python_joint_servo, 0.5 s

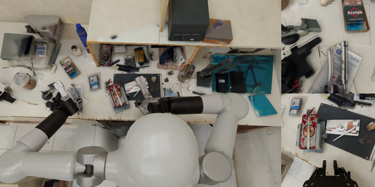R joints 81 26 -89 -120 143 15 -75, 332 60 167, 37 31 -88, 42 -89 -14, 19. L joints -19 86 51 -108 -130 9 50, 343 476 20, 33 25 -91, 62 -78 1, 17. Camera 54 47 1168, 31 1 -95, 4 -100 0
right.servo_j([1.418, 0.455, -1.551, -2.102, 2.489, 0.253, -1.314])
right.gripper.move(0.019)
left.servo_j([-0.329, 1.505, 0.892, -1.892, -2.270, 0.155, 0.867])
left.gripper.move(0.017)

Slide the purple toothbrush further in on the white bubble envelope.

right.gripper.move(0.021)
left.servo_j([-0.357, 1.503, 0.871, -1.873, -2.277, 0.241, 0.878])
left.gripper.move(0.000)
